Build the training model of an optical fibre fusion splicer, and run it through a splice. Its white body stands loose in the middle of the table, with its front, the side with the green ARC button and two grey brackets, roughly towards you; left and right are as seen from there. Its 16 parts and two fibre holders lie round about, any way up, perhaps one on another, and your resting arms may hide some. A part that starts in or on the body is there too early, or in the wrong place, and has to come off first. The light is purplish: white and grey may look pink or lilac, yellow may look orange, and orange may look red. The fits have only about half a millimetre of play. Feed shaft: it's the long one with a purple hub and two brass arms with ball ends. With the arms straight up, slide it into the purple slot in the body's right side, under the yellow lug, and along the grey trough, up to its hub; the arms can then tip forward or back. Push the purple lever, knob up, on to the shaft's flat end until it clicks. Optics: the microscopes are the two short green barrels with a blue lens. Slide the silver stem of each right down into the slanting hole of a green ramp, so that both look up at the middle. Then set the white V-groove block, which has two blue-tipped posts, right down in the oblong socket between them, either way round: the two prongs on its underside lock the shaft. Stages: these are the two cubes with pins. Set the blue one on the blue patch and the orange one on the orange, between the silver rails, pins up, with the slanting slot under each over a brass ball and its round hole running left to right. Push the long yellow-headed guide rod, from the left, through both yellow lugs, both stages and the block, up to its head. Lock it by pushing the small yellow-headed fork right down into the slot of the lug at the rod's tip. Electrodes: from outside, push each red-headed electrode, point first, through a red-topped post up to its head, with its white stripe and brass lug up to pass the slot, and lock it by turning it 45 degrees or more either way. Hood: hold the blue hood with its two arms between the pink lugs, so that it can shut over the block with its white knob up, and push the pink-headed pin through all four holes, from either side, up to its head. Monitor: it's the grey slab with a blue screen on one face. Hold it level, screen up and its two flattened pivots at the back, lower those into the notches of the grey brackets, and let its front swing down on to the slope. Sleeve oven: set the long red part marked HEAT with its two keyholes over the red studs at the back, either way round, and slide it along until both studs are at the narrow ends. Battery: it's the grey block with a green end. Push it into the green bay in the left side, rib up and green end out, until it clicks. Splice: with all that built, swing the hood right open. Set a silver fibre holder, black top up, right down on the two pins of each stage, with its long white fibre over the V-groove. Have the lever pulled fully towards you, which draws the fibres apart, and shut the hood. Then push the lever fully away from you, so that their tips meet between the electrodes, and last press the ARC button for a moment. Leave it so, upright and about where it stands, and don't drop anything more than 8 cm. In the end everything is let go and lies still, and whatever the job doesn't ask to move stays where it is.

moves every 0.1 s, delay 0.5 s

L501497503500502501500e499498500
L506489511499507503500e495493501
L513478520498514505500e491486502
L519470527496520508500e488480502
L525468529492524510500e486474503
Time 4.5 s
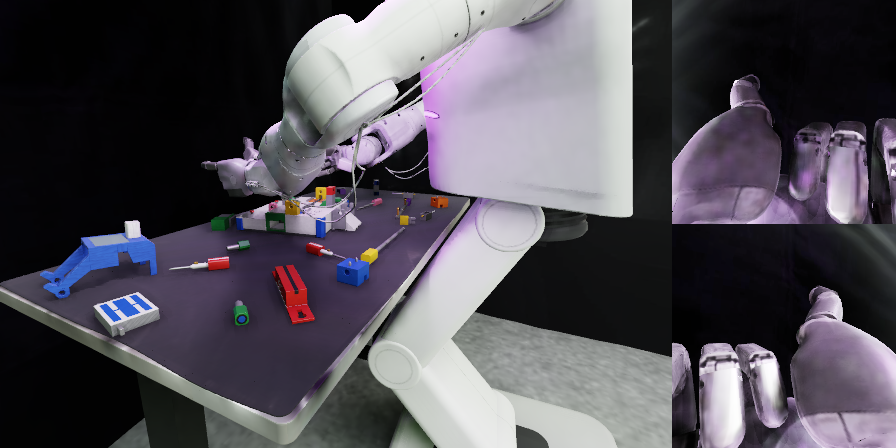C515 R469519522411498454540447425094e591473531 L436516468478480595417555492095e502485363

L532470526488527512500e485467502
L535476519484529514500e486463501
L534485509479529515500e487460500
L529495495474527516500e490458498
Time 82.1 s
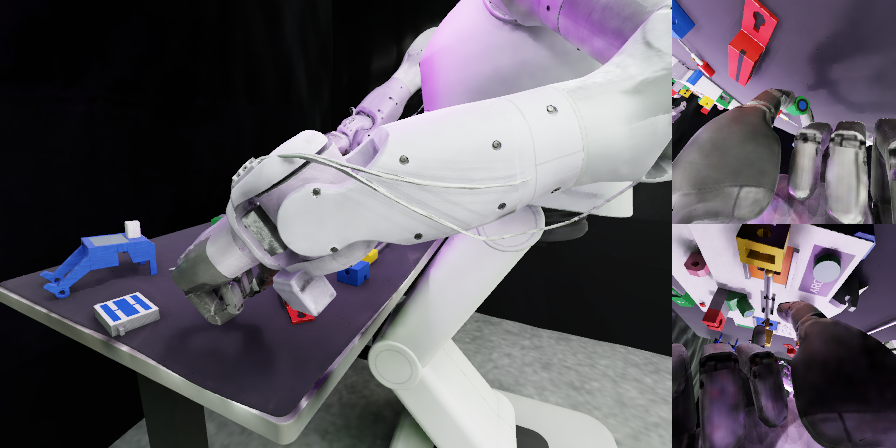C515 R488537482468590471574543552025e572447527 L469551350494586551401501487015e572491319

R511495488478520498500e526519516
R514490493472529497500e538524520
R516486504469535496500e548526520
R520485516469537494500e553523517
R523486525472535492500e554517513
R523489529478531492500e549511508
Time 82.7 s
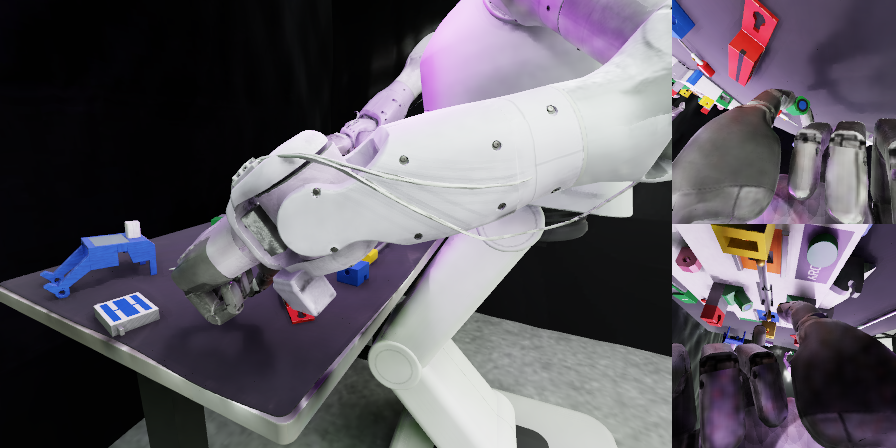C515 R490535478463584460581550530025e578451530 L469551350494586551401501487015e572491319

R521493525484524493500e539506505
R515497516491514496500e524502502
R506499507497505499500e509501501
R501500501
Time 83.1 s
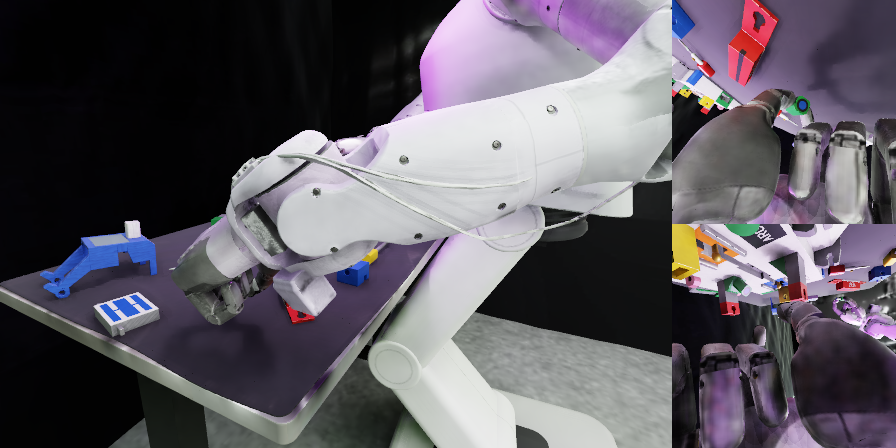C515 R497527483445567450583541462025e597460537 L469551350494586551401501487015e572491319

hold
hold
hold
L500500503e499501500
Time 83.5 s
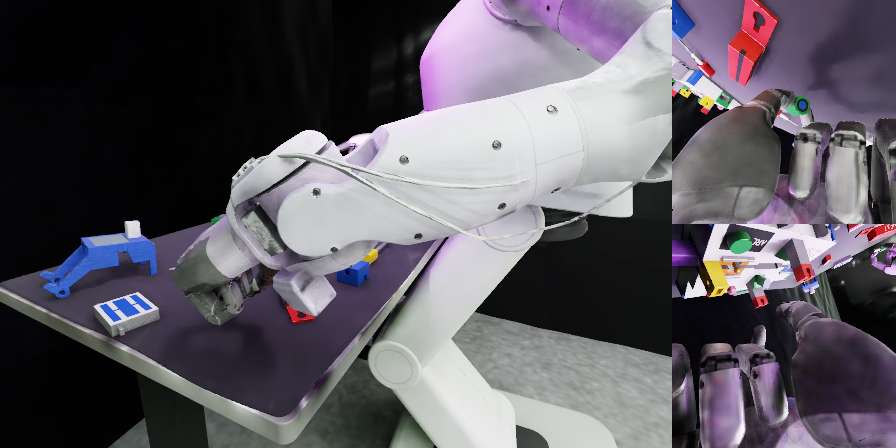C515 R503526491438563454574528439025e609462539 L469551350494586551401501487015e572491319

L498500513502502500490e496503501
L495499527504505501490e490506503
L492497541506508502490e485508504
L491494552507510503490e480510506
L492491560508512504490e477510507
L493487568509514504490e472510508
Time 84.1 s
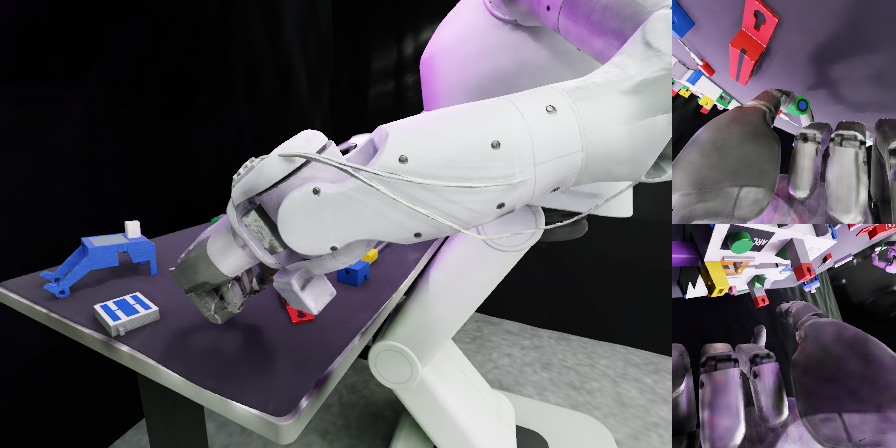C515 R503526490438563454574528439025e609462539 L469551352495585552401502488014e571492319

L496483572509516504490e469509509
L499479575508517505490e466507510
L503476575508518506490e464505511
L508475571507519506490e463502512
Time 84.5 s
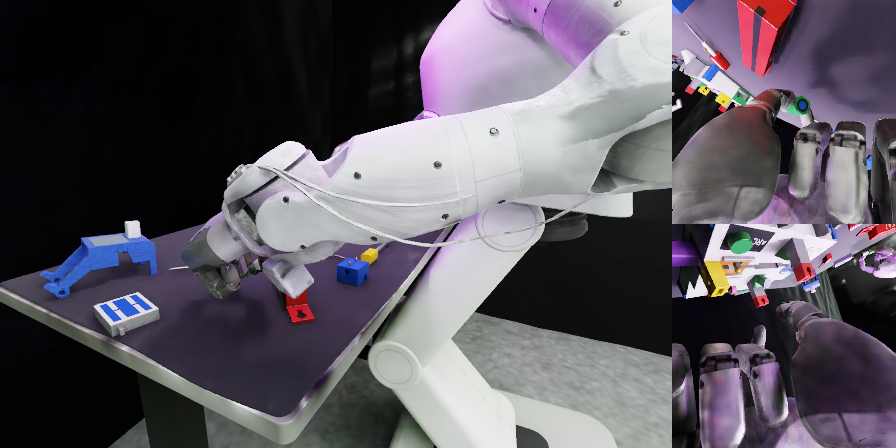C515 R503526490438563454574528439025e609462539 L466550374500579561400498502014e563495322

L512474566506520507490e462498512
L515474561505520507490e461495511
L518476553503519507490e463491511
L520479546501518507490e464488510
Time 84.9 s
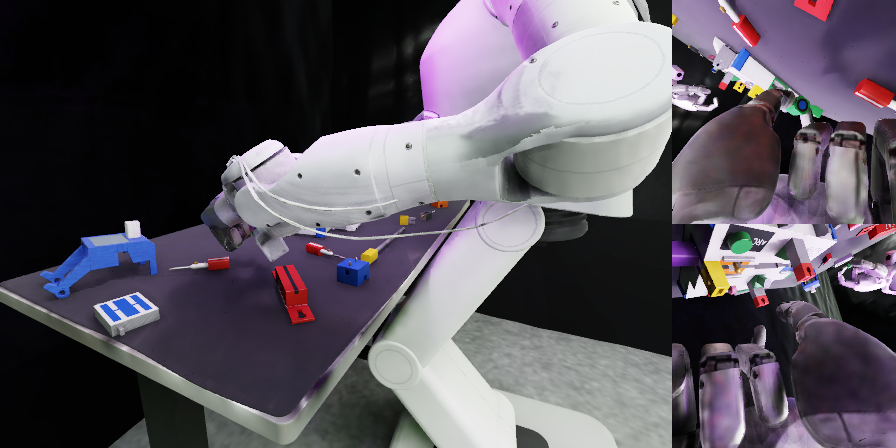C515 R503526490438563454574528439025e609462539 L465542406512571569404490527014e549498326

L520482537500517507490e466485509
L519485528499516507490e469482507
L517489521498515507490e471480506
L514493513497513506490e475479505
